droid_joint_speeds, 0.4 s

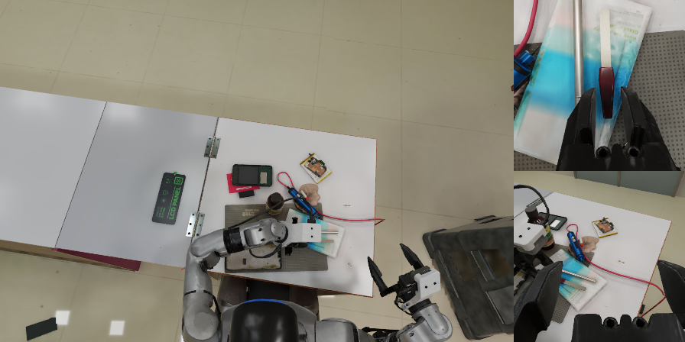R joints 11 -43 -83 -42 27 83 83, 177 -282 211, 89 36 -27, 36 -93 -4, 84. L joints -68 18 -63 1 -48 57 -24, 237 -121 23, -1 -66 -75, -100 0 1, 22. Camera 74 36 1017, 35 -1 -94, 2 -100 2

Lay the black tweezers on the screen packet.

[0.00, 0.00, 0.00, 0.00, 0.00, 0.00, 0.00, 0.05, -0.07, 0.03, 0.09, -0.07, -0.08, 0.13, 0.00, 0.70]
